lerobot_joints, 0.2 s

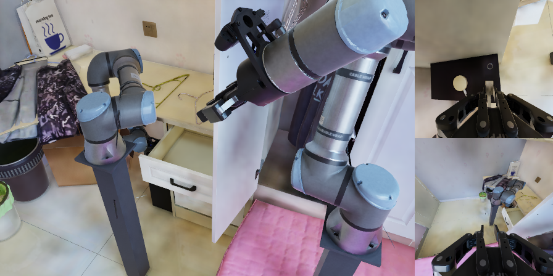R joints 83 -66 -93 -113 45 93, -242 -83 628, 12 70 -71, 99 -17 0, 30. L joints -50 -184 -101 16 73 135, 462 551 -369, 20 -21 -96, -97 7 -22, 20. Camera -686 -273 974, 70 30 -65, 40 -92 0
{"right_j1.pos": 82.6, "right_j2.pos": -65.7, "right_j3.pos": -93.4, "right_j4.pos": -113.1, "right_j5.pos": 45.2, "right_j6.pos": 93.0, "right_grip.pos": 35, "left_j1.pos": -49.9, "left_j2.pos": -184.4, "left_j3.pos": -100.9, "left_j4.pos": 16.4, "left_j5.pos": 73.2, "left_j6.pos": 135.0, "left_grip.pos": 23}

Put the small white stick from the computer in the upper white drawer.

{"right_j1.pos": 82.6, "right_j2.pos": -65.7, "right_j3.pos": -93.4, "right_j4.pos": -113.1, "right_j5.pos": 45.2, "right_j6.pos": 93.0, "right_grip.pos": 34, "left_j1.pos": -49.1, "left_j2.pos": -184.6, "left_j3.pos": -102.4, "left_j4.pos": 19.4, "left_j5.pos": 72.7, "left_j6.pos": 135.3, "left_grip.pos": 0}
